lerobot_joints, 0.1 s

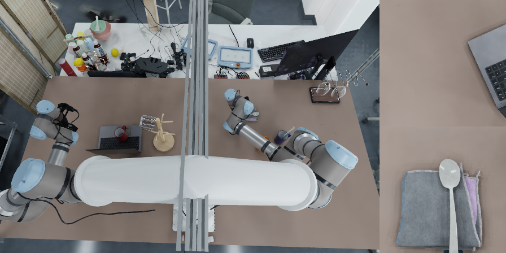R joints 48 -45 66 -93 106 130, 658 -328 40, 3 -35 -93, -99 -10 0, 12. L joints -87 -81 -107 -90 -132 12, 437 788 237, 4 6 -100, -33 -94 -7, 88. Camera -171 -4 1634, 41 2 -91, 2 -100 -1
{"right_j1.pos": 48.1, "right_j2.pos": -45.1, "right_j3.pos": 66.1, "right_j4.pos": -93.5, "right_j5.pos": 105.8, "right_j6.pos": 129.6, "right_grip.pos": 14, "left_j1.pos": -86.7, "left_j2.pos": -80.5, "left_j3.pos": -106.7, "left_j4.pos": -89.8, "left_j5.pos": -132.5, "left_j6.pos": 12.1, "left_grip.pos": 100}

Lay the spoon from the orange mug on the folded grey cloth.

{"right_j1.pos": 48.0, "right_j2.pos": -45.0, "right_j3.pos": 65.8, "right_j4.pos": -93.0, "right_j5.pos": 105.7, "right_j6.pos": 129.8, "right_grip.pos": 0, "left_j1.pos": -86.7, "left_j2.pos": -80.5, "left_j3.pos": -106.7, "left_j4.pos": -89.8, "left_j5.pos": -132.5, "left_j6.pos": 12.1, "left_grip.pos": 100}
